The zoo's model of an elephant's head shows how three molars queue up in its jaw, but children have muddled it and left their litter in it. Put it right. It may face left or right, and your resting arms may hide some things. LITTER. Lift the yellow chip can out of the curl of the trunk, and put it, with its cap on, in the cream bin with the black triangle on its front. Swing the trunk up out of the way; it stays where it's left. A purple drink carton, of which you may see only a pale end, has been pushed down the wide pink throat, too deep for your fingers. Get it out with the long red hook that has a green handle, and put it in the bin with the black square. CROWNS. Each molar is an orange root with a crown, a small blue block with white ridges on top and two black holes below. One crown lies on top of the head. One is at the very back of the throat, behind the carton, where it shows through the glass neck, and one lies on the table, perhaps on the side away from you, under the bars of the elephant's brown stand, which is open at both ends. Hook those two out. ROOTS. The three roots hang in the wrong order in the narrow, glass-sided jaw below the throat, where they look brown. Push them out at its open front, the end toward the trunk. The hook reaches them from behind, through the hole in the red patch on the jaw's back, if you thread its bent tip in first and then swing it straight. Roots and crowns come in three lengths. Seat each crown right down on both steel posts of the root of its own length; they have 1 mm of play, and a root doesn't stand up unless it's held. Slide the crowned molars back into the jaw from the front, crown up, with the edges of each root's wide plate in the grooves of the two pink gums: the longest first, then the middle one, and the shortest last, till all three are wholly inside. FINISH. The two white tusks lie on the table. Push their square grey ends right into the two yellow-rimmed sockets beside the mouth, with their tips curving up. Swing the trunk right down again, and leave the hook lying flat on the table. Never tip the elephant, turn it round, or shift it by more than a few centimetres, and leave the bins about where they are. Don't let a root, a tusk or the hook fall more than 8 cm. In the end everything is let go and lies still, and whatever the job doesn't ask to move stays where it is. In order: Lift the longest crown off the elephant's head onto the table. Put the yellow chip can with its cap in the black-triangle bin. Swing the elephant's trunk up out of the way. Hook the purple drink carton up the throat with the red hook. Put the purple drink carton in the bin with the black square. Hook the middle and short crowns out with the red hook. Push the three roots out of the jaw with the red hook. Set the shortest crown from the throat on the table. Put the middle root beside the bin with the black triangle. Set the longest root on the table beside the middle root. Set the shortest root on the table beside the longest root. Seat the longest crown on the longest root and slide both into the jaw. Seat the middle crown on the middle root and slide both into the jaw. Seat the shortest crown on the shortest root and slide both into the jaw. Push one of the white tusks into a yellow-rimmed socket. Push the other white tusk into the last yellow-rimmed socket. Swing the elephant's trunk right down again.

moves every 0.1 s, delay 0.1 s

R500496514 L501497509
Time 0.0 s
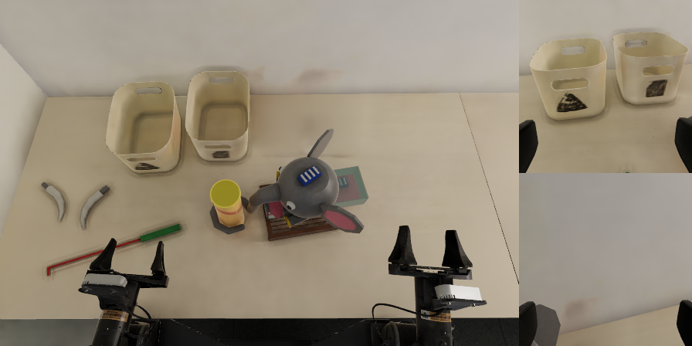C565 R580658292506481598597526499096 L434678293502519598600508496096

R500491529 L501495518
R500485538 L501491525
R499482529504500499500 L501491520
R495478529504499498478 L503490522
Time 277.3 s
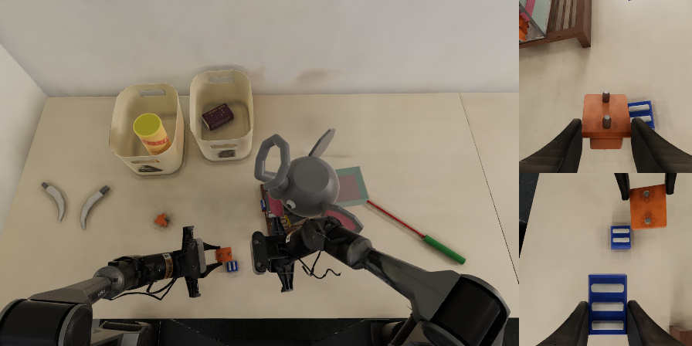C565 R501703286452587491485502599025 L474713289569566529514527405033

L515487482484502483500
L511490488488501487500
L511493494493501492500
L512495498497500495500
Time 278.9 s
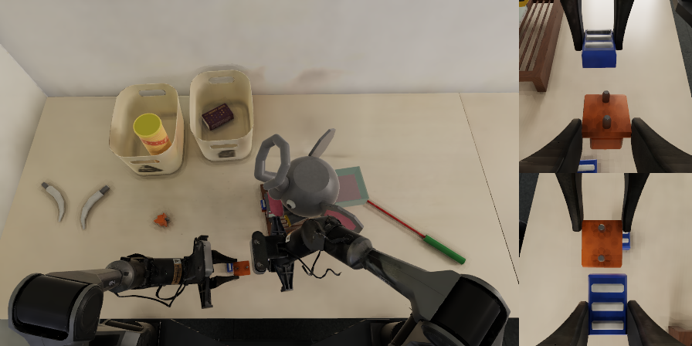C565 R501703286452587491485502599025 L485709281582555514515504401033

L500499504
hold
hold
hold
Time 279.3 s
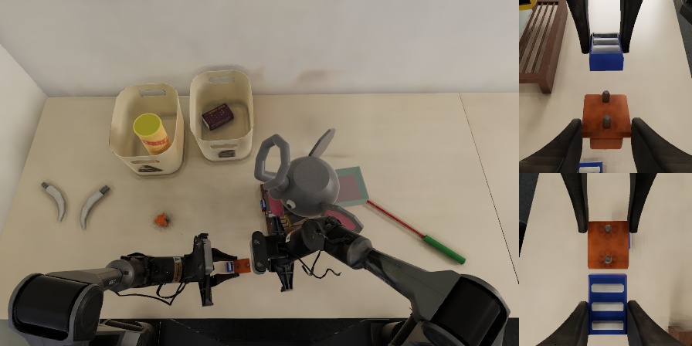C565 R501703286452587491485502599025 L485709282582555515515504401033

hold
R492500499
R486499498500500499500
R484500498
R486503497501500497500
R489505497
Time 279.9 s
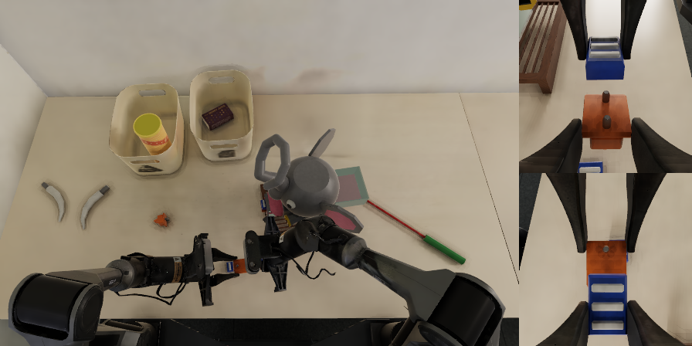C565 R496702285451587491485502599025 L485709282582555515515504401033

R490505498
R491505500
R492505501
R493506501
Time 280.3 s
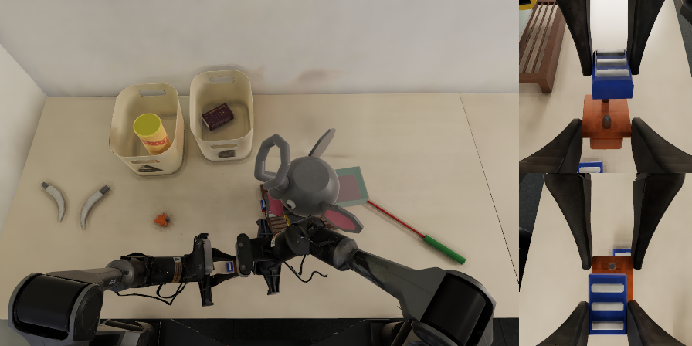C565 R493702284453588490485503599025 L485709282582555515515504401033

R492506502
R493506502
R495505503
R498504503
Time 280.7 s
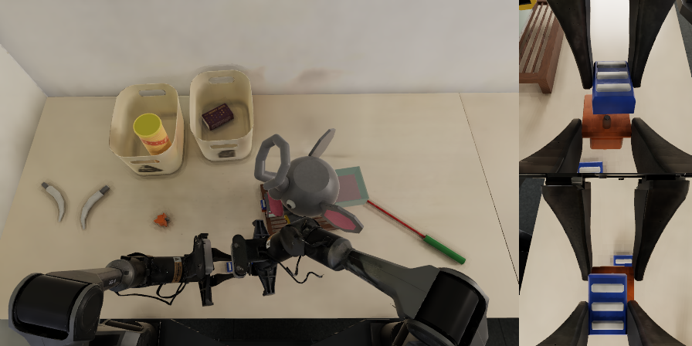C565 R491703283453588490485503599025 L485709282582555515515504401033

R499504503
R499504503
R499504502
R499503502
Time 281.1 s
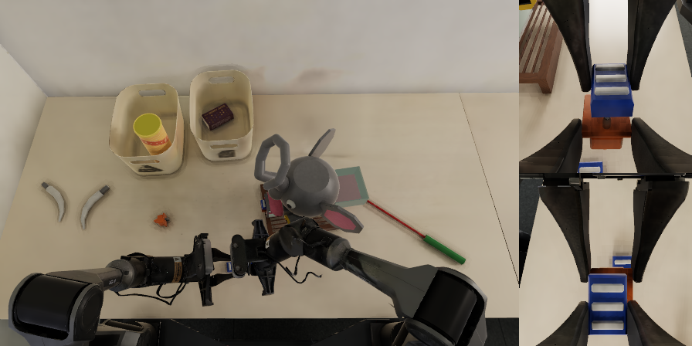C565 R491703284454588491485503599025 L485709282582555515515504401033

R500502501
hold
hold
hold
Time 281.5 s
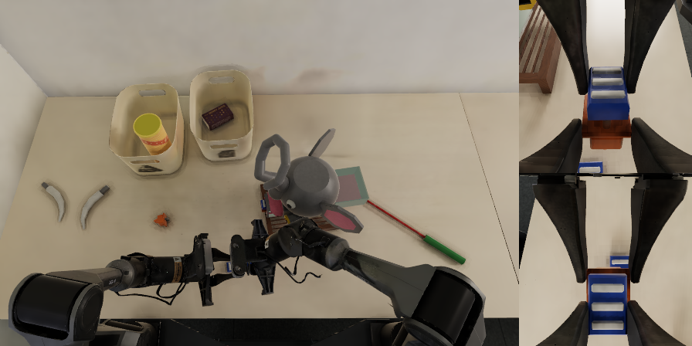C565 R491704284454588492485502599025 L485709282582555515515504401033

hold
R499502500
R498503500
R498504500
R498504501
R499503501
hold
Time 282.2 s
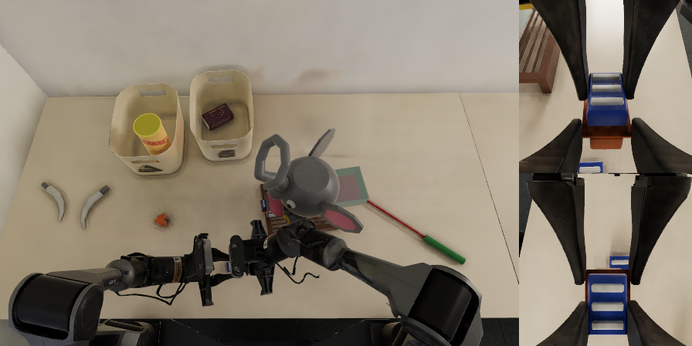C565 R490705284454589492485501599025 L485709282582555515515504401033

hold
hold
R499503499
R499505499
R499507499
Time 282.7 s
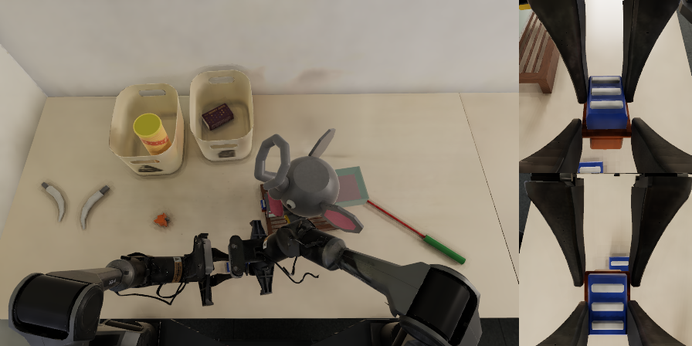C565 R490705284454588492485501599025 L485709282582555515515504401033

R499508500
R500506499
R500504499
R501503498
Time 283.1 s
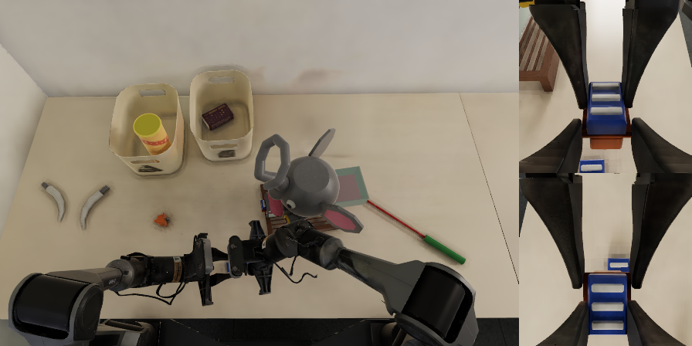C565 R489707285454588492485501599025 L485709283582555516516505401033

R501502498
R501502498
R501503499
R501502499
R501502499 L501499499
R501502499 L501498499
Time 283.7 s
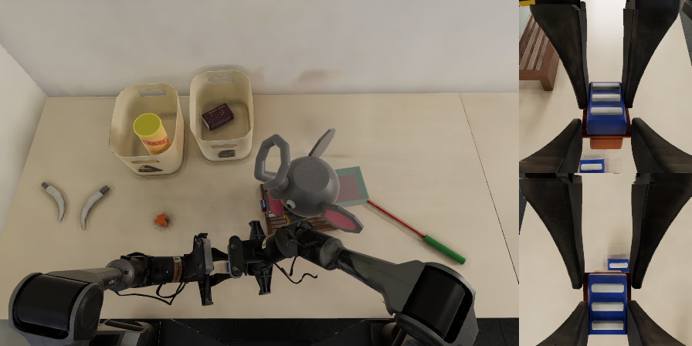C565 R489707285453588492485501599025 L485709283582555516516504401033

R501502499 L501498499
R501501499
R501501499
R501501499
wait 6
R501501499500500500514
R501501499500500500514
R501500500500500500508
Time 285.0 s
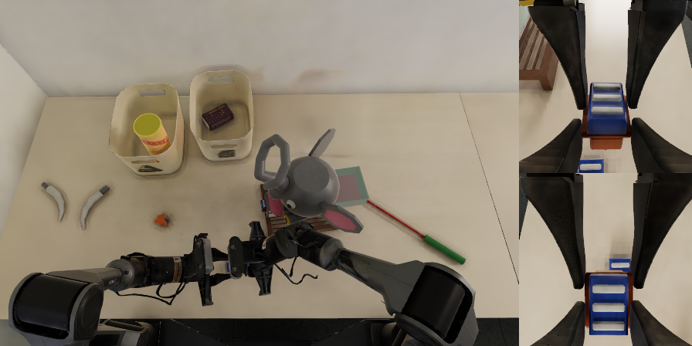C565 R489707284454588492485502599033 L485709283582556516516504401033

hold
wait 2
R506488502
R512477502
R519468495
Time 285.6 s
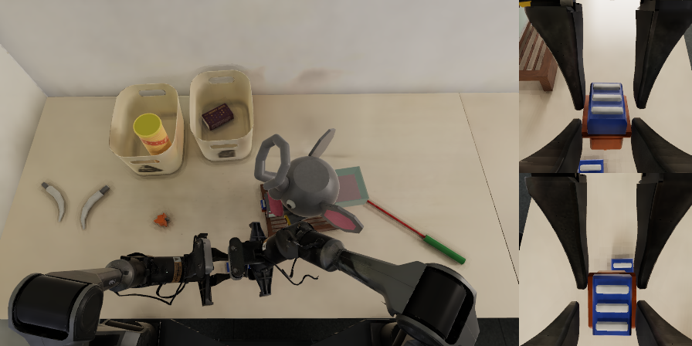C565 R490706284453588492485501599037 L485708282583554515516504401033

R522463487 L497505501
R520466484 L496508502500499503500
R513477490 L496509517500499501500
R507487495 L496509532500499499500
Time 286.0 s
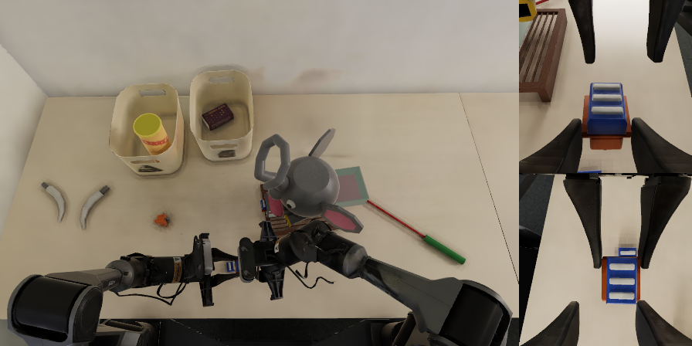C565 R496697281453588492485501599037 L486707282584552515515505401033

R503493498 L497507537
R502494499 L499504539500500496500
R501494500 L499504540500501495500
R501493500 L499504537499500495500
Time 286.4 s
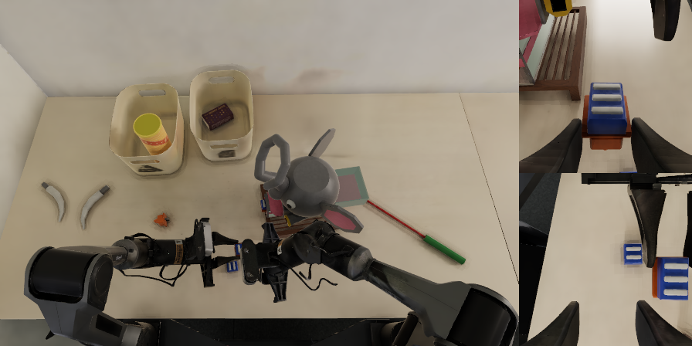C565 R497696280454588492485502599037 L486709294585550516515506401033

R500494500 L499504537499500494500
R500495501 L499504539498500494500
R499497501 L499504536498500495500
R498497502 L500504533498500495500
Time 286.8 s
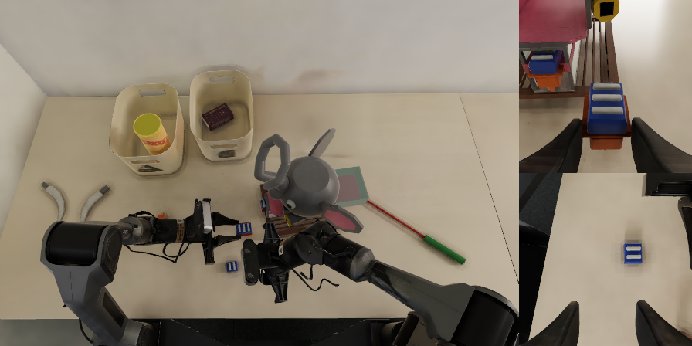C565 R497695280454588492485501599037 L486710307588545515515505401033

R498498502 L501504527499500496500
R499498501 L502503524499500496500
L501503520498499497500
L501503516498499497500
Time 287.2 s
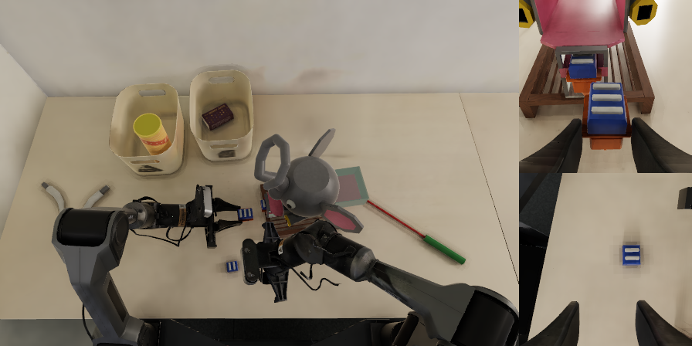C565 R497695280454588492485501599037 L486711316590541515514505401033

L500503511
L502502507
L505502505
L507501504
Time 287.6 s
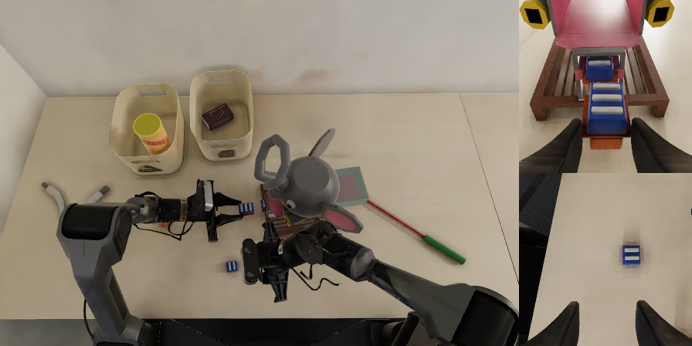C565 R497694280453588492485501599037 L487711320590540515515505401033

L508502504
L508502505
L506503505
L503503505
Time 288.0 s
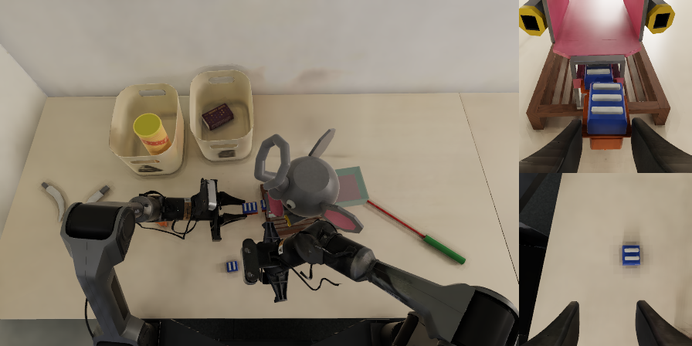C565 R497694280453588492485501599037 L490711320591539514514504401033

L500504504
L499504504
L499505504
L499505504
L499504503
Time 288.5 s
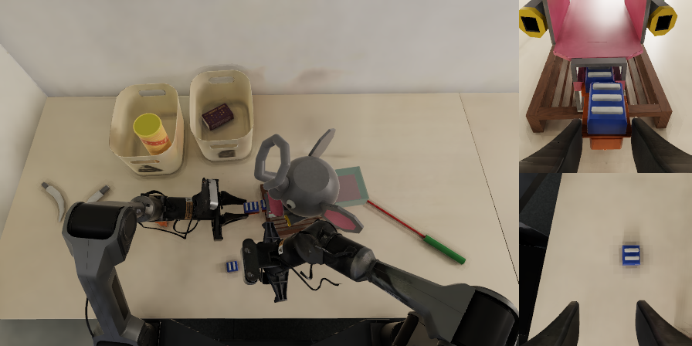C565 R497694280453588492485501599037 L490711320591539515514504401033

L500502502
hold
hold
hold
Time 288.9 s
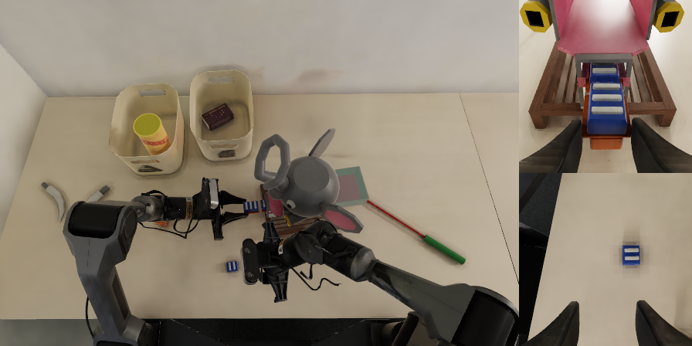C565 R497694280453588492485501599037 L490712321591540515516503401033

hold
L503500501500500499490
L505501502499499497504
L508500502499499497500
L509499501
L507497500501501498490
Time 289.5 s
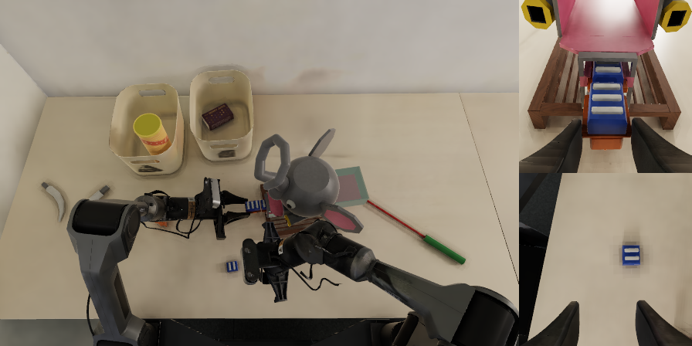C565 R497694280453588492485501599037 L492713322591539516517501401033

L507497500
L508497501501501498504
L508497501
L507497501
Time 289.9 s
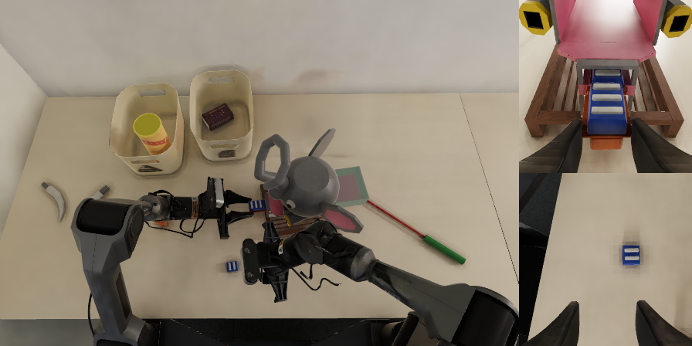C565 R497694280453588492485501599037 L494713322591538516517501401033

L506497500
L505498500
L505498500
L505498500
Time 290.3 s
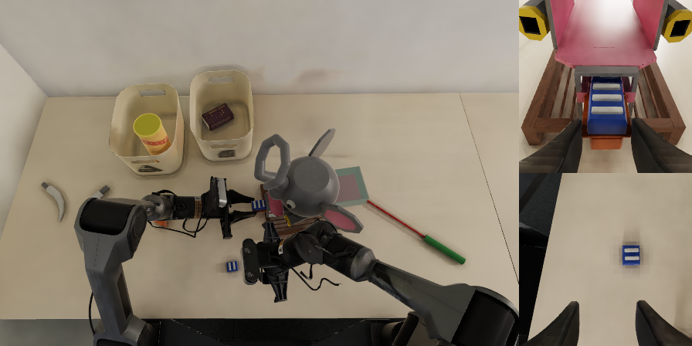C565 R497694280453588492485501599037 L496713322591537516516502401033

L507498501
L508499501
L507499501
L507499502
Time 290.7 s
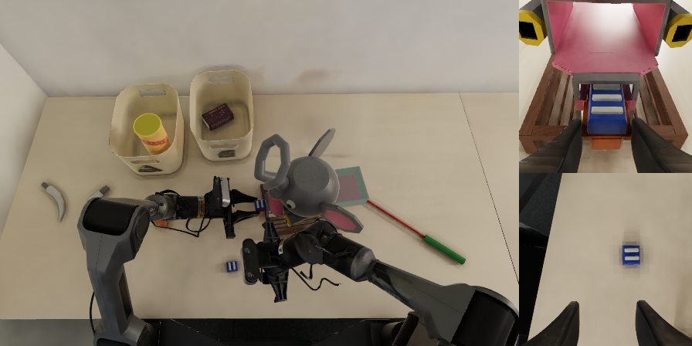C565 R497694280453588492485501599037 L498712322592537516516502401033

L507499502
L507499502
L507500501
L508500501
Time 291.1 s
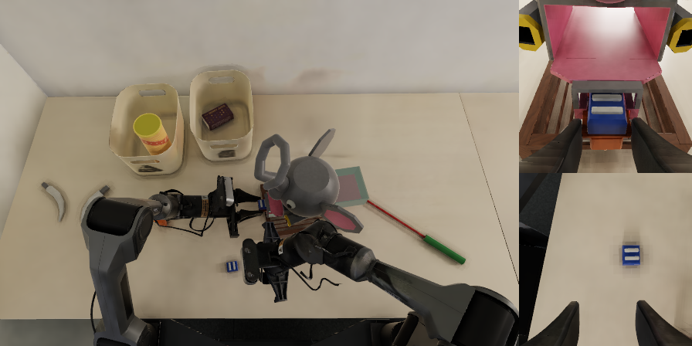C565 R497694280453588492485501599037 L500712323592537516516502401033

L507500501
L505499501500500500490
L502499501500500500504
hold
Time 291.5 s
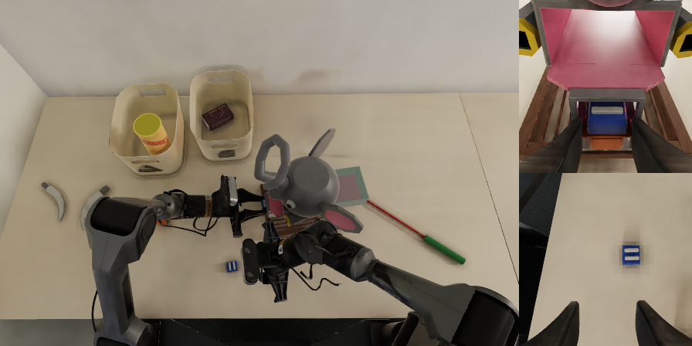C565 R497694280453588492485501599037 L502713323592537516516501401033

hold
L501499501501500500514
L501499501501500500513
L501499500501500500508
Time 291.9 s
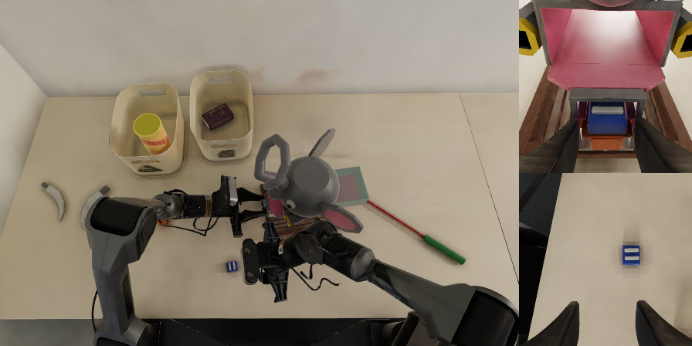C565 R497694280453588492485501599037 L502713323592537516516501401041

hold
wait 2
L488501495501499502509
L476502491501498503509
L477506483503495510500
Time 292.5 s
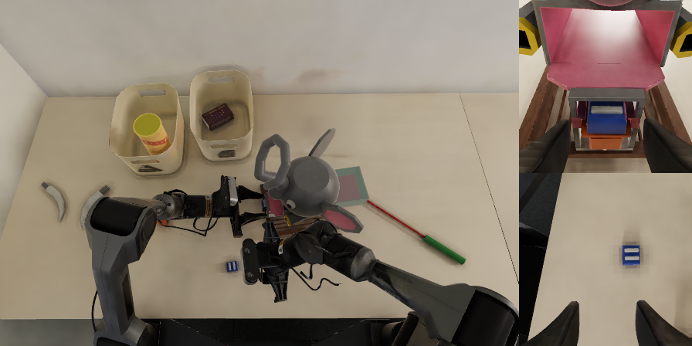C565 R497694280453588492485501599037 L501713323591537516517501401052

L482509477505493517500
L485511476507492521500
L483511478508491522500
L477511482508491522500
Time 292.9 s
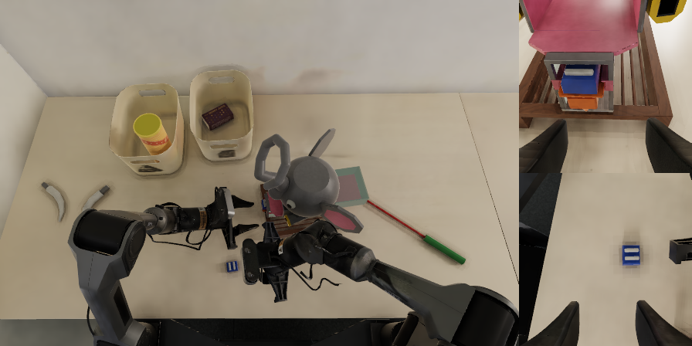C565 R497694280453588492485501599037 L495715316582551525523510403054

L473510485508491523500
L469509488507491523500
L466508490507491523500
L463506492505491523500
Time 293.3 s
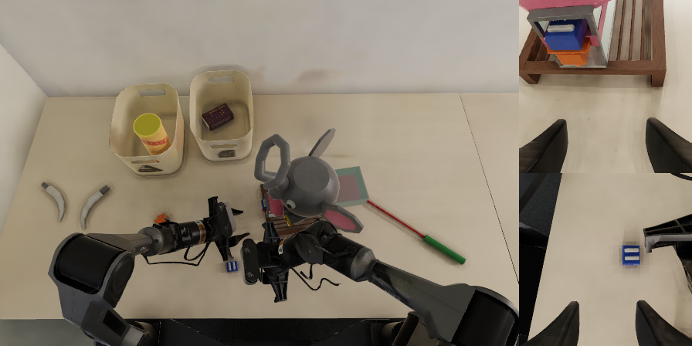C565 R497694280453588492485501599037 L488718312564567538529525408054

L460505493505491524500
L458503494503491524500
L456502494501491524500
R496508502500500499511 L456500494498491524500
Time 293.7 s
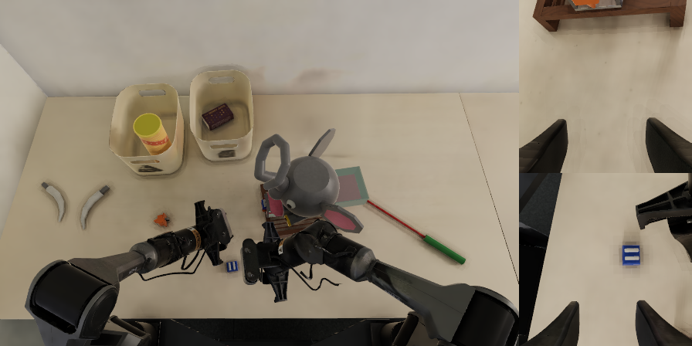C565 R497694280453588492485501599037 L474719312537579549530539413054

R492516504500500498511 L456498493495492524500
R489522505500500498505 L459495495491494524500
R487526506 L462491498489496522500
R485525507501500499500 L467490498485499520500
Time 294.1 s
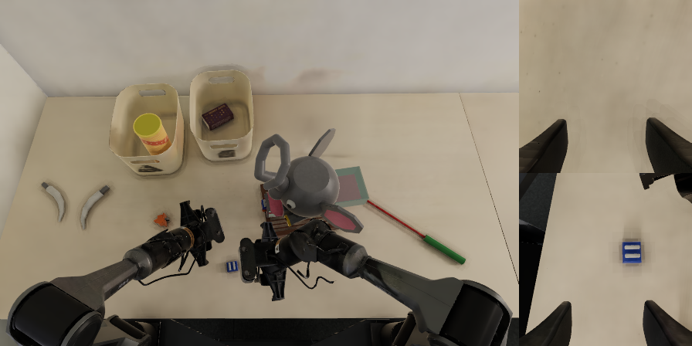C565 R496699281456589491486503599048 L462718311514588546527541413054

R484525506501500499500 L468491499483499518500
R484524506 L466493502481501517500
R484524506501500499500 L465497504480502517500
R485524505 L463502504479503516500
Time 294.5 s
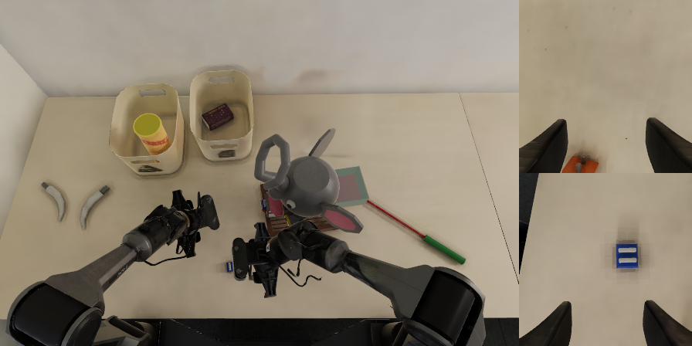C565 R493707283458590491486503599048 L453715313496595530521530407054

R486522505501500499500 L463504504481504514500
R488518504 L468505502484503511500
R489514503 L473505501487502509500
R491511502 L477505500489502508500
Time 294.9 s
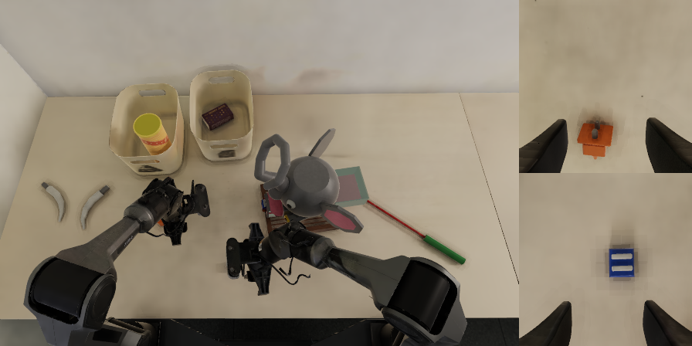C565 R489713285460591491486503599048 L443715316484598513515516402054

R492509501500499500500 L478505499491502507500
R493508501 L480504498492502506500
R494508500 L482503498493502505500
R495508499 L484502498494502505500
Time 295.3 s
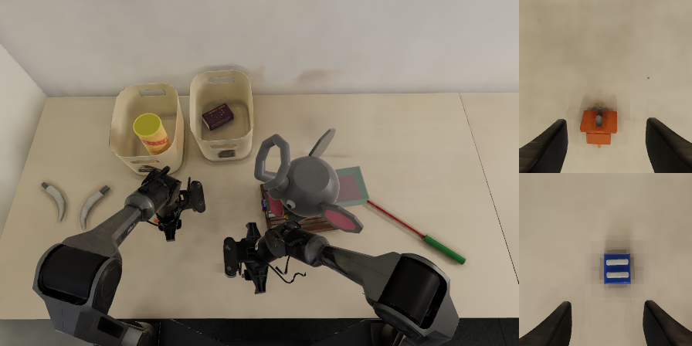C565 R488715286460591491486503599048 L438717317478598505514508401054

R495508500 L484503498494501505500
R494507500 L484503499494501505500
R494506501 L485502498495501505500
R495505500 L488501497496502504500
